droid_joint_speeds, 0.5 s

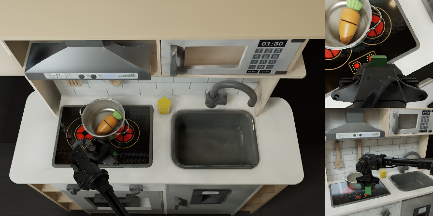R joints 36 2 7 -20 75 70, 290 146 61, 27 -20 -94, -51 -86 3, 25. Camera 0 2 869, 46 -1 -89, -6 -100 -2

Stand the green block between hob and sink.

[-0.54, -0.11, 0.08, 0.25, -0.16, -1.04, 1.00]
